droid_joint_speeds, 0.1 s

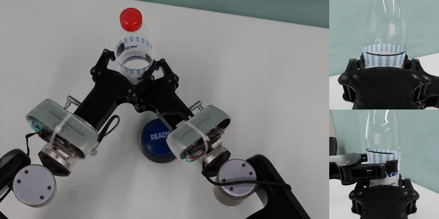R joints 35 7 -43 -59 25 -9 11, 614 92 137, 74 68 0, 68 -74 0, 55. L joints -28 33 48 -81 -29 -9 8, 612 98 178, 88 -47 0, -47 -88 0, 58. Camera 252 11 820, 39 4 -92, 9 -100 -1

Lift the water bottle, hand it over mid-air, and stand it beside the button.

[0.00, 0.00, 0.00, 0.00, 0.00, 0.00, 0.00, 0.41, 0.00, 0.00, 0.00, 0.00, 0.00, 0.00, 0.00, 0.45]
